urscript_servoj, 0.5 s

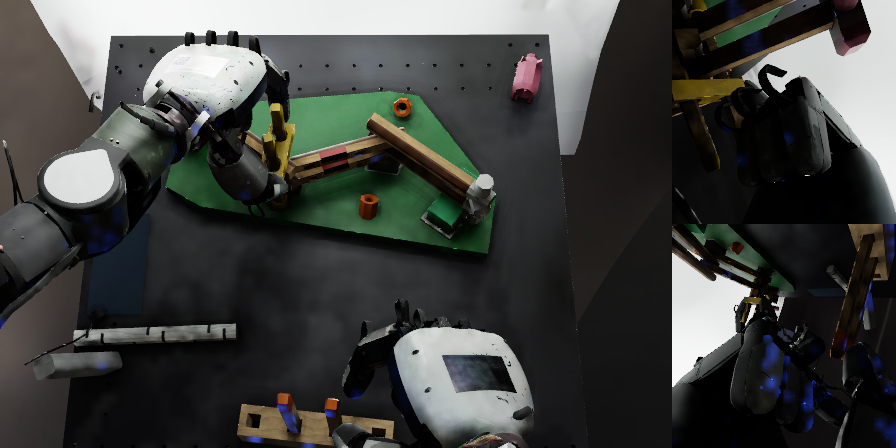R joints -26 -52 6 -98 -69 75, 277 -20 165, 15 93 -34, -99 16 0, 19, tips 41 93 65, 42 48 70, 23 74 2, 36 73 -13, 47 71 -29. L joints 19 -72 77 84 15 -48, 538 42 102, -7 -73 -68, 100 -6 -3, 56, tips 34 -113 79, 31 -30 82, 25 -73 17, 41 -70 5, 56 -67 -8. Camera 153 -24 854, 38 1 -93, -4 -100 -3
servoj([-0.4539, -0.9074, 0.1018, -1.7026, -1.2107, 1.3110]) # right
rq_move(206) # right
set_thumb([0.041, 0.093, 0.065]) # right
set_index([0.042, 0.048, 0.070]) # right
set_middle([0.023, 0.074, 0.002]) # right
set_ring([0.036, 0.073, -0.013]) # right
set_little([0.047, 0.071, -0.029]) # right
servoj([0.3250, -1.2536, 1.3402, 1.4623, 0.2663, -0.8342]) # left
rq_move(103) # left
set_thumb([0.034, -0.113, 0.079]) # left
set_index([0.031, -0.030, 0.082]) # left
set_middle([0.025, -0.073, 0.017]) # left
set_ring([0.041, -0.070, 0.005]) # left
set_little([0.056, -0.067, -0.008]) # left

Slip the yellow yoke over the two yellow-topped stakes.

rq_move(188) # right
set_index([0.042, 0.049, 0.070]) # right
servoj([0.3375, -1.2578, 1.3408, 1.4623, 0.2658, -0.8369]) # left
rq_move(145) # left
set_thumb([0.034, -0.114, 0.079]) # left
